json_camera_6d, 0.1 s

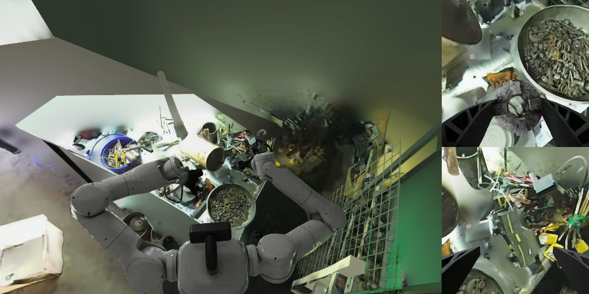R 146 76 1223, -13 -2 99, 97 -19 12, 89. L -105 190 1227, 39 36 84, 35 79 -51, 61. Camera 1271, 0 -55 -84
{"right": {"position": [0.146, 0.076, 1.223], "rotation": [-0.187, -0.981, -0.042, 0.974, -0.191, 0.120], "gripper": 0.089}, "left": {"position": [-0.105, 0.190, 1.227], "rotation": [0.848, -0.498, -0.181, 0.354, 0.787, -0.506], "gripper": 0.061}}

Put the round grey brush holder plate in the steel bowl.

{"right": {"position": [0.146, 0.076, 1.223], "rotation": [-0.187, -0.981, -0.042, 0.974, -0.191, 0.120], "gripper": 0.089}, "left": {"position": [-0.054, 0.222, 1.222], "rotation": [0.842, -0.511, -0.174, 0.370, 0.781, -0.504], "gripper": 0.020}}
